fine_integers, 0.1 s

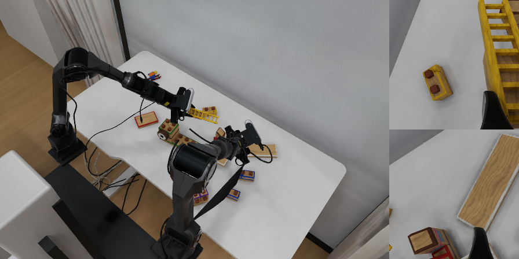R 398 -229 193, 68 12 -72, -29 -86 -42, 44. L 394 22 183, 57 -37 -74, -81 -39 -43, 31. Camera -242 -561 1182, 46 40 -79, 66 -75 0
39803,-22880,19334,-25945,6253,-9863,4362,39445,2196,18293,-23286,17042,-11245,3107

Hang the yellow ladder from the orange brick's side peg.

38061,-19358,17617,-24792,10135,-5518,4324,34870,1664,18454,-22324,18172,-9722,0
